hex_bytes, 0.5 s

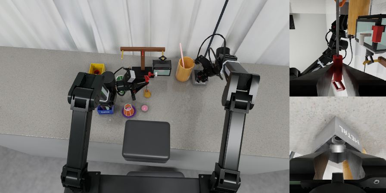R 316 871 570, -27 91 32, -77 0 -64, 34. L 10 773 469, 98 0 20, -20 0 98, 15. Camera 920, 0 89 45, 100 0 0

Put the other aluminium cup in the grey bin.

80B7F480080E80B80A6DA800800800800800800FFF
